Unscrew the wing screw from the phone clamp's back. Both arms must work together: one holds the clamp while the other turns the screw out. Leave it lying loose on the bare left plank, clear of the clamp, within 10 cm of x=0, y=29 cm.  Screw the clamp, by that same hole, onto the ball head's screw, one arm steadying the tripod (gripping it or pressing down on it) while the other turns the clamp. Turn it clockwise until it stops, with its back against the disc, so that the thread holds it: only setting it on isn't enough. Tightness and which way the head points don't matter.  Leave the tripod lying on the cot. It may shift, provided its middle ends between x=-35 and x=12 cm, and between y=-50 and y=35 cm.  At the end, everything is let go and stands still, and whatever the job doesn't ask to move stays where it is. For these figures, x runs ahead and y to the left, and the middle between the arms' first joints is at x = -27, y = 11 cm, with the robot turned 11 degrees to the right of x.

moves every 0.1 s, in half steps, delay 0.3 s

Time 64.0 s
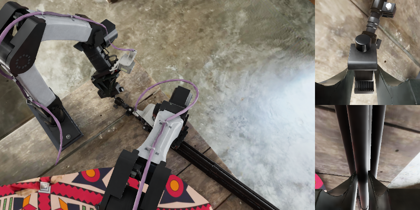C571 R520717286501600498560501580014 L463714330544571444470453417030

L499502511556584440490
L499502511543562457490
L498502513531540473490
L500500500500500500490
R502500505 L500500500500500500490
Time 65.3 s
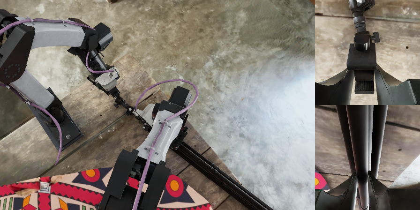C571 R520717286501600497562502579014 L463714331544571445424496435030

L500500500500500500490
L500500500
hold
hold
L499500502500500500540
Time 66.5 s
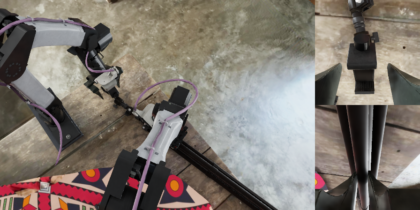C571 R520717286501600498560501580014 L462714330544570444425494434069

R500500500500500500532 L489480519
R498484495497500501524 L485460540
R496470489 L486446560510502494500
R498440495 L498434568515502492500
R502412505 L507432563515504492500
R506412514508500497500 L510452547514504494500
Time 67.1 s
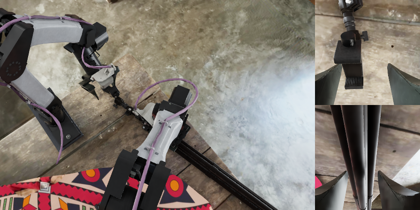C571 R520717287501600499560500580044 L459709329542568440426487434069

R506428514509500495500 L508476535514504494500
R504450506 L502492523511502496500
R502460501 L501492521510502498500
R501460503 L501492521510502498500
R501458503 L501492521508500497500
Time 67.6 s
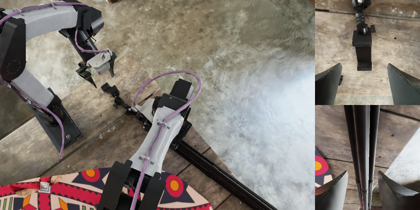C571 R520706286500600498560502580044 L459701336543568441425491434069

R503458504 L503494517508500497500
R503458504 L501496512
R501466503 L502496505
R502472501 L502496505
R500476500 L501498503
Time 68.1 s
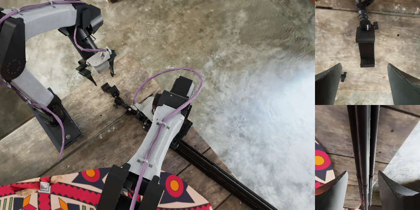C571 R520702286500600497560502580044 L459700338543569443425493434069

R500476500
R500476500
R500476500
R503480504
R501488503
hold
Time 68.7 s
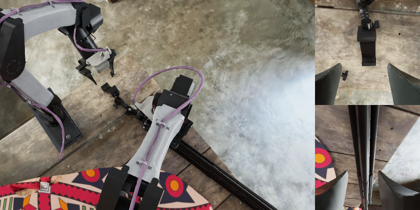C571 R520700286500600497560502580044 L459700338544570443425494435069

hold
hold
hold
hold
hold
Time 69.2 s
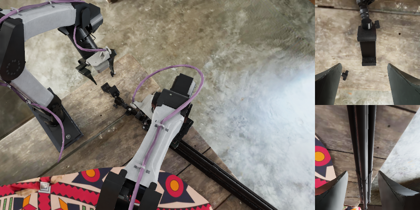C571 R520698287501600499560500580044 L459700338544570444425494435069

hold
hold
hold
hold
hold
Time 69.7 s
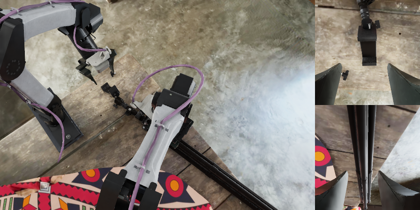C571 R520698287501600499560500580044 L459700338544570444425494435069

hold
hold
hold
hold
hold
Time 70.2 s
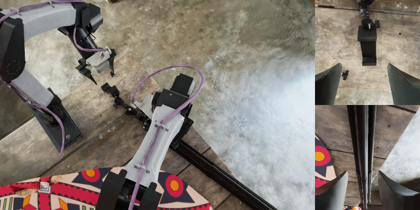C571 R520698287501600499560500580044 L459700338544570444425494434069

done
